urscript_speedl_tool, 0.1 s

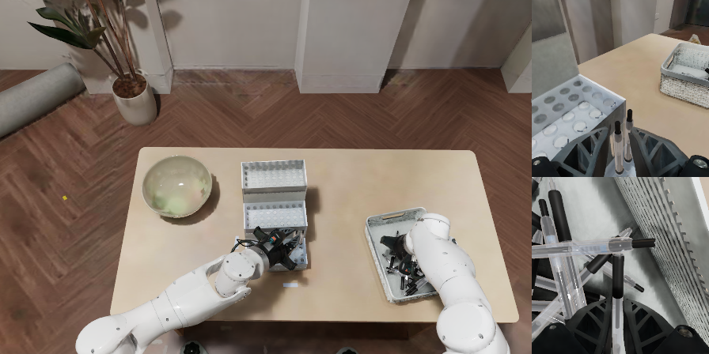R 395 1266 453, -8 98 16, -93 -13 33, 8. L 81 1148 467, 63 48 61, 68 3 -73, 16. Camera 1300, 0 87 50, 100 0 0

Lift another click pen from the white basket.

speedl(in_tool([-0.006, 0.006, -0.069, 0.00, 0.00, 0.00]), a=5) # right
rq_move(255) # right
speedl(in_tool([0.043, -0.003, -0.104, 0.00, 0.00, 0.00]), a=5) # left
rq_move(208) # left
